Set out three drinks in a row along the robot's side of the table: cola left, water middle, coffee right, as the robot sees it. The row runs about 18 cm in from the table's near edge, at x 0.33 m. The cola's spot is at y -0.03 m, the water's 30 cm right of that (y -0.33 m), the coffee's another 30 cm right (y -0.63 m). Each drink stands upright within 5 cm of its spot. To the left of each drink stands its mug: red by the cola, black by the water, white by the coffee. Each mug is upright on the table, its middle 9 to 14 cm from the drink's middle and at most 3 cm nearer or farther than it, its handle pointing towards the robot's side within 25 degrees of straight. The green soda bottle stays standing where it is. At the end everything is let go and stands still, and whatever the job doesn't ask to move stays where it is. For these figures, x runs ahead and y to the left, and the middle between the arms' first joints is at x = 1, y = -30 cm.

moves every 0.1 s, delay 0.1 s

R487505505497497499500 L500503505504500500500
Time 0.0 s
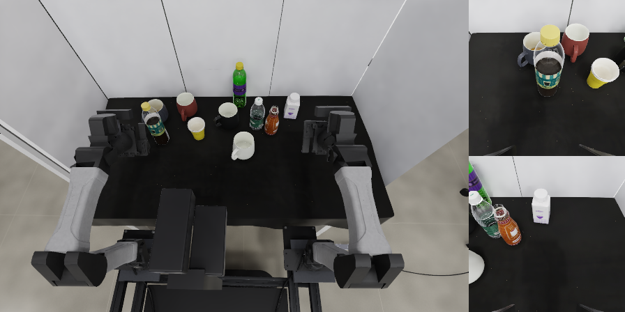C561 R562681363500567575600500500073 L411683364502569573600498499074

R474511511494495498500 L501507509508500500500
R471513513493494498500 L501509510509500500500
R468520513490494497485 L501514511510500500500
R470523512489496496486 L501513515511500500500
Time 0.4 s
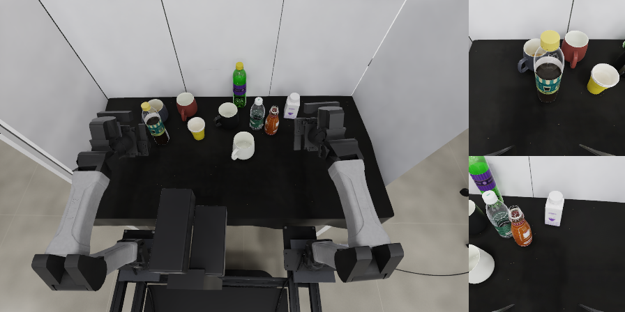C561 R553682367495569572600499508064 L411684366502563578600498499074

R467523513489496495495 L501513517514500500500
R473521508490496496507 L501509515512500500500
R475522507489497496486 L502507515513501500500
R474522507488496495488 L502506517514501500500
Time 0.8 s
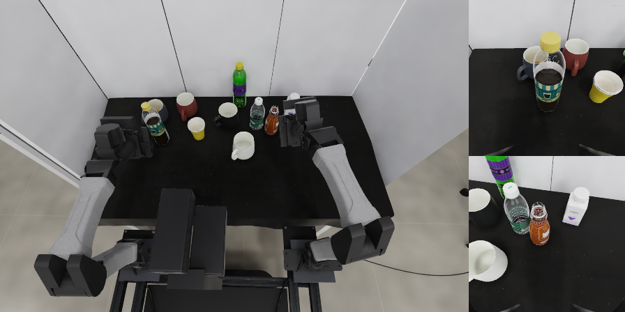C561 R542687372492574567599497515049 L411688370502554584600498499074

R468523512488495494500 L502509517515501500500
R472522507489495495500 L502508514512501500500
R474524504488496495500 L502507514513501500500
R475524505488496494500 L502506516514500500500
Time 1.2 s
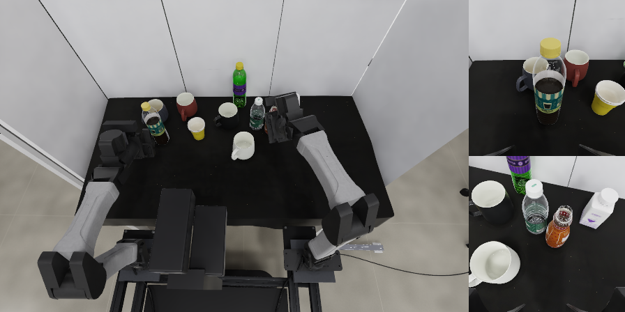C561 R531691377490579561597495523046 L411691374502544590600498499074

R471523508488495494500 L502508515514500501500
R473524505489495494500 L502508513512501501500
R479523500488496494500 L502507512511501501500
R486521498489497495500 L501508511509500501500
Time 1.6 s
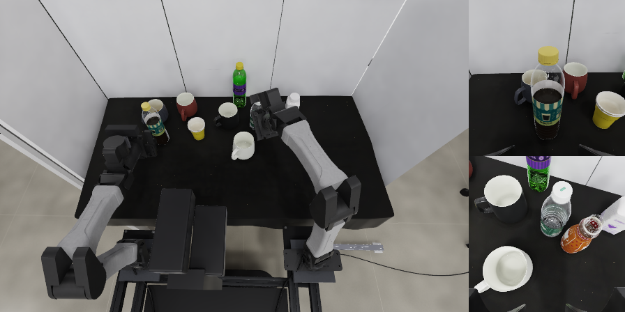C561 R522694381489582556596494528046 L412692377503533594600498498074

R488518499491498495500 L501511509506500501500
R490518498491498495500 L501512507504500501500
R491517496492498495500 L501512505503500501500
R492517497492498496500 L500513503502500501500
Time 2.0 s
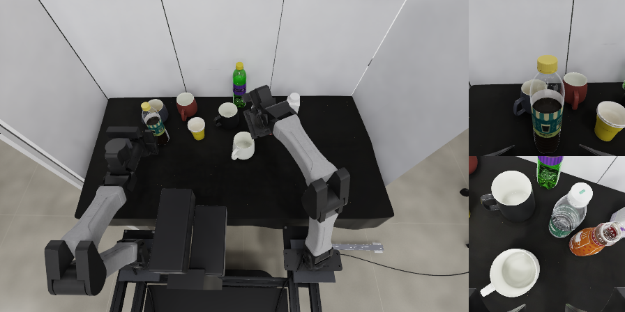C561 R517696383489585552595493531046 L412692380503524597600498497074

R494517496492499496500 L500515502501500501500
R494516497493499496500 L500516502500500501500
R493517496493498496500 L500517501500500501500
R494516495493498496500 L500517500
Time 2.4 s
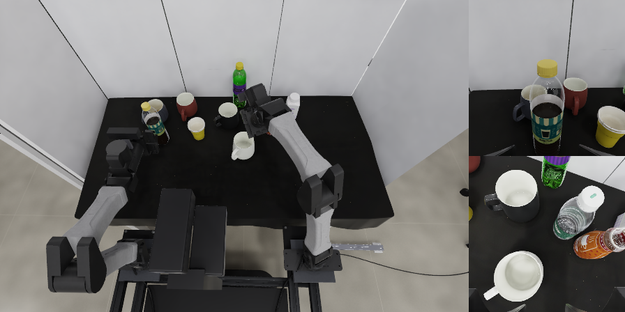C561 R515697384489586550594493533046 L412692382503520598600498497074

R497515495493499496500 L500516499
R500514494494500496500 L500515499
R501514494494500497500 L500515498
R501514494495500497500 L500517498497500501500
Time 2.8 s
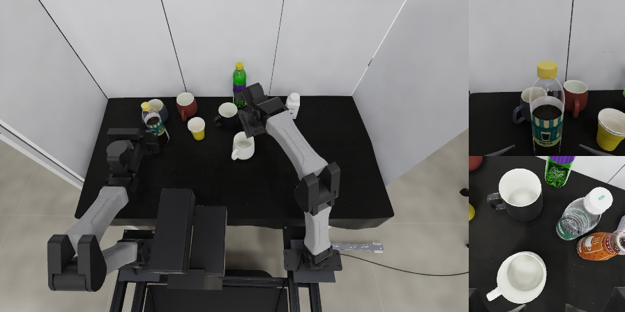C561 R514697384489587549594493534046 L412692382503518598600499497074

R501514494495500497500 L500516497496500501500
R501512495496500497500 L500511498
R501510496496500498500 L500503499
R501507497
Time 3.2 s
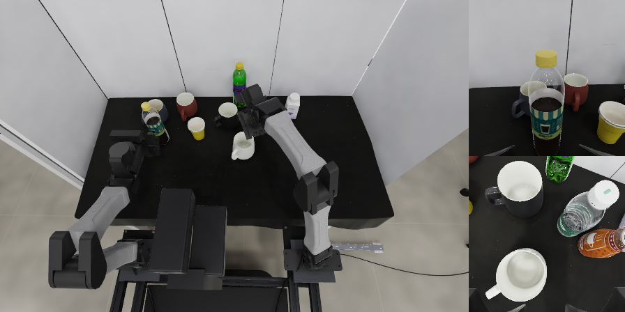C561 R514700383491588546594492535046 L413696382503521598600499497074

R501503498
hold
hold
hold
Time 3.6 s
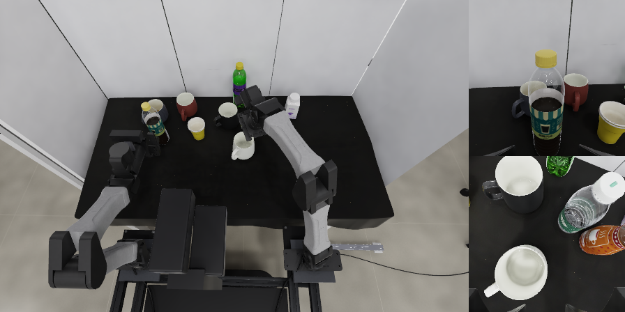C561 R514701383491589544594492534046 L413696382503521598600499497074

R498508512 L501504514
R496517522 L502508529
R495526526 L503508542
R495529525 L503499549504500499500
R497522520503499501500 L502486544508500499500
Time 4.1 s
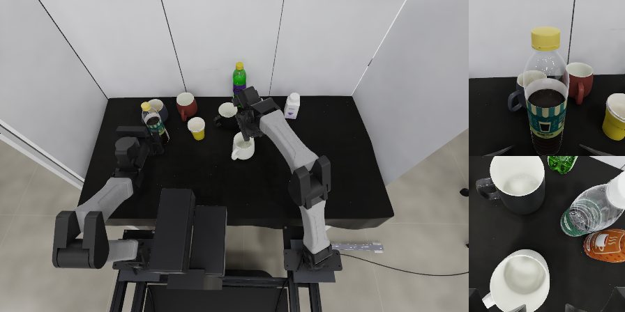C561 R512707386493591542593492535046 L413705388503529596600499497074

R498520518504499502500 L502480541509500499500
R499524516504499501500 L502481538508500499500
R499525514503499501500 L501484533507500499500
R500523513 L501487528506500499500
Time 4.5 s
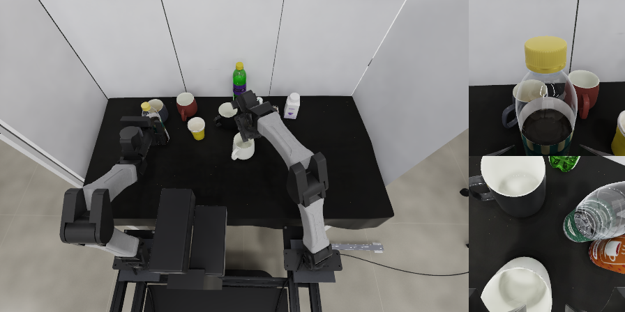C561 R511714388492590543593492534046 L413705400503526596600499497074

R500516513503499501500 L501489520505500499500
R500511513503499501500 L501489518505500499500
R501506511503499501500 L500487514505500499500
R501505509 L500486511505500499500
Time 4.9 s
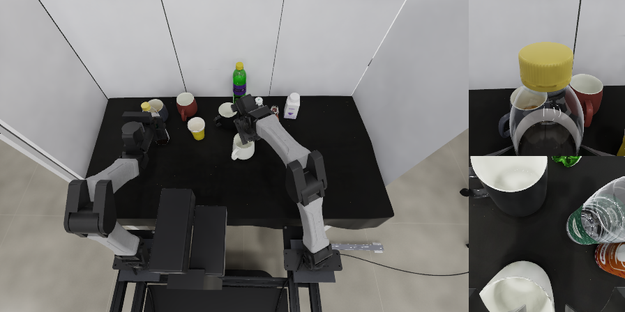C561 R511719390492590543593491535046 L413705404503526596600499497074

R502504507 L500486509505500499500
R503503507 L500486508505500499500
R503504506 L500486508505500499500
R503504506 L500487508505500499500
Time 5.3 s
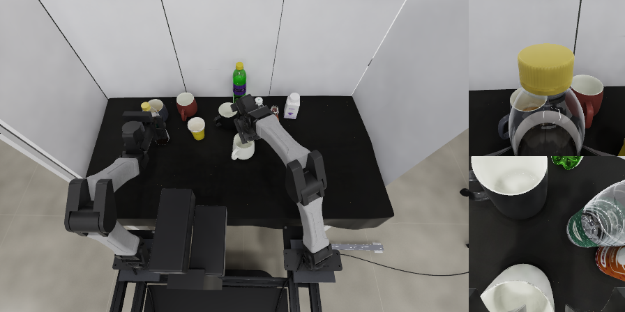C561 R511719391492589544593491535046 L413705405503526597600499497074

R503504505501500501460 L500488507505500499460
R501503503500500501460 L500492505503500499460
R499501501500500501467 L501498502501500500460
R498500500500499501489 L501498502501500500460
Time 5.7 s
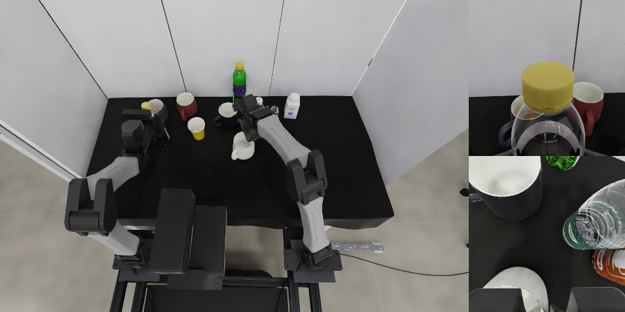C561 R512720392492589544593491534008 L413702406503523597600500497058

R498499500500499500493 L501498501501500500460
R498499500500500500493 L500498501501500500460
R498499500500500500493 L500498501
R498492500 L500493501
R498485500 L500489501
R502480497500497500493 L500482501
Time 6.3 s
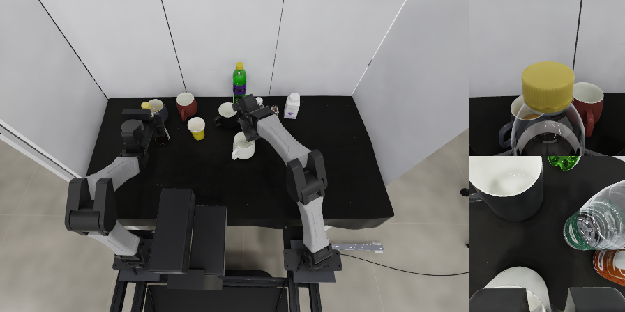C561 R512720392492589544593491535008 L413702407503523597600500497058

R506475494501494501493 L500476500
R509475491502492501493 L500474499
R511474490502493501493 L500473498
R512473488502494501493 L500471497504500499490
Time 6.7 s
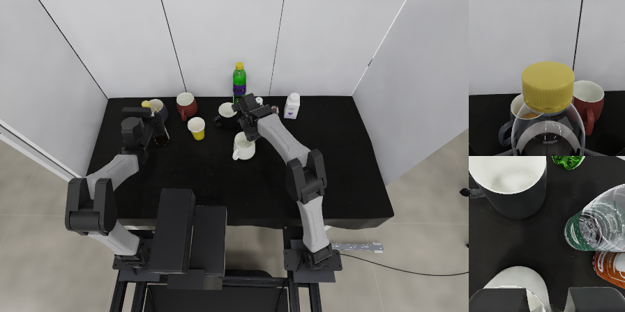C561 R513720391491590542591491540007 L413702407503526596600500497058

R511473490503494502493 L500470497505500499490
R509472490504495502493 L500468496505500499490
R509472491504495503493 L500467496506500499490
R507471494505495503493 L500466496506500499490
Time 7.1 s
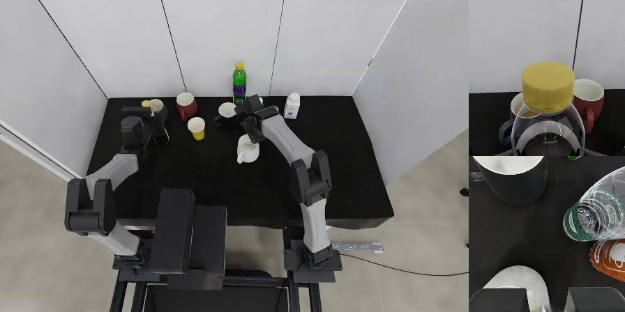C561 R517720388490591539589491545007 L413703406503528596600500497058

R504471497506496503493 L500466498507500500490
R501471499506498503493 L500466498507500500490
R499471500506499504493 L500466499508500499490
R499471501506499504493 L500466499508500499490
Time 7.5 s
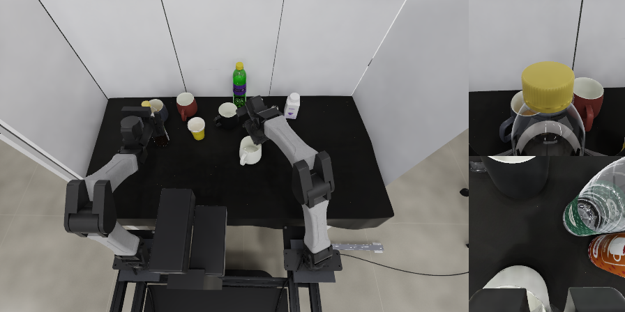C561 R518720387489592538588491547007 L413703406503529596600500497058

R499471501506499504493 L500466500508500499490
R499471501506500504493 L501467500508500499490
R499472501506500503493 L501473502507500500490
R499478501505500503493 L500485502504500500490
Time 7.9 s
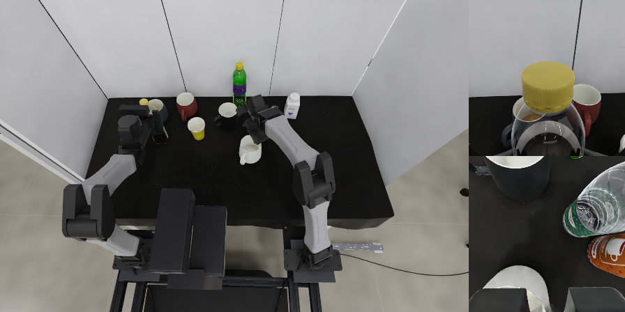C561 R518716387487590541588491547007 L413695405503524597600499497058

R499487501503500502493 L500496502
R500497500 L500503501
R500504501 L500504501
R500504501 L500504501
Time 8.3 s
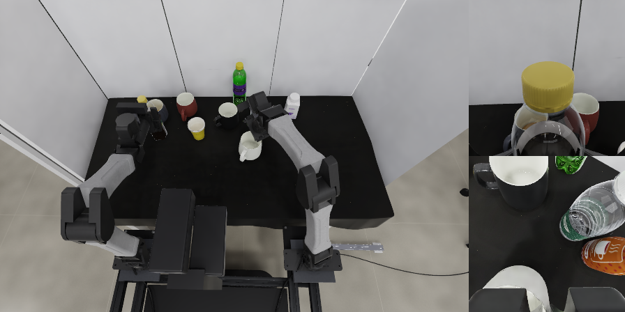C561 R518712387485589544588491547007 L413693406503522598600499497058

R500504501 L500504501
R500504500 L500504501
R500504500 L500504500
R500504500 L500504501
R500504500 L500504500
R500504500 L500504500
R500504500 L500504500
R510500493499495499493 L500499486
R519496485499491499493 L499494472
R518494486500491499493 L499494472
R522483483502489500493 L499490464
R522474484505486502493 L499488460
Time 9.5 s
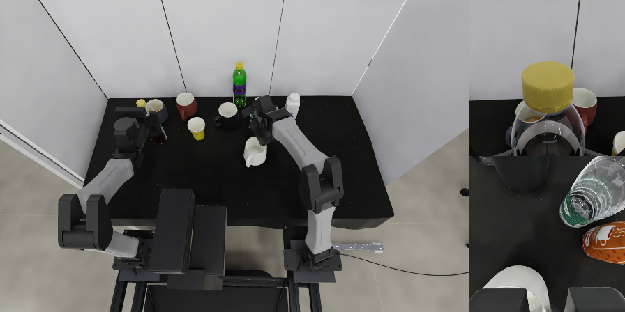C561 R523716383485591538585492552007 L413692401503522597600499497058

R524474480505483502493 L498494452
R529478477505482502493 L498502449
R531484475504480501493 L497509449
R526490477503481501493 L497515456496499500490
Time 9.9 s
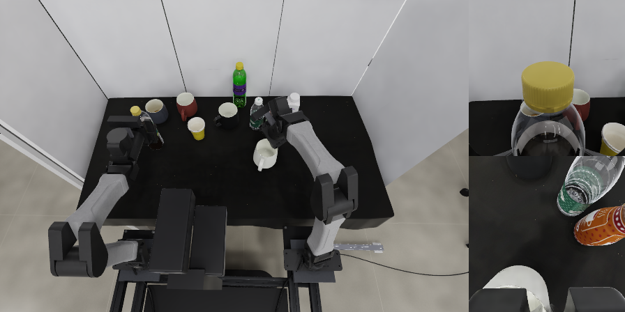C561 R533710377479590538578492562007 L413687388503518598600499497058

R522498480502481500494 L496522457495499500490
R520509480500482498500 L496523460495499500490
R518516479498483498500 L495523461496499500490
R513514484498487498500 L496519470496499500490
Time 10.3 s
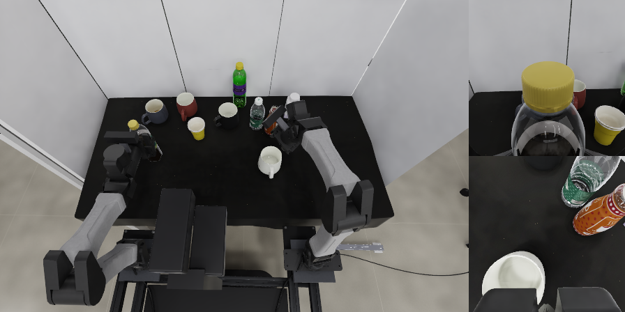C561 R542709371471589536567491574000 L412690374503519598600499497058

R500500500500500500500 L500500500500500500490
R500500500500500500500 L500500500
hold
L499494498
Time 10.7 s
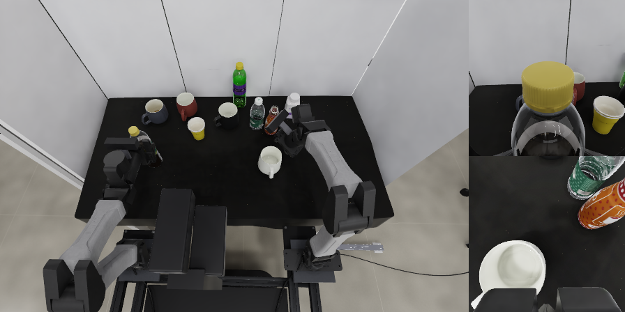C561 R543710371470589535565492575000 L412693373503521598600499497058

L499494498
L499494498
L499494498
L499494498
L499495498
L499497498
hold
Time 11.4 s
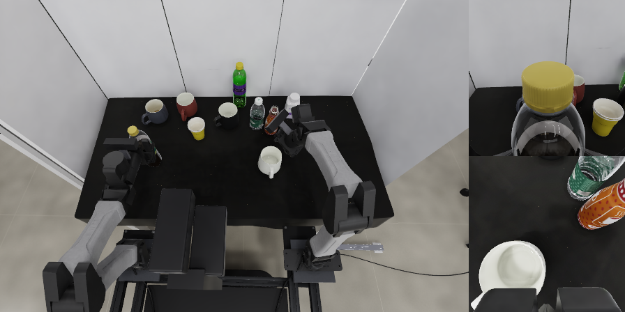C561 R543710371470589535565492575000 L412691372503518598600499497058

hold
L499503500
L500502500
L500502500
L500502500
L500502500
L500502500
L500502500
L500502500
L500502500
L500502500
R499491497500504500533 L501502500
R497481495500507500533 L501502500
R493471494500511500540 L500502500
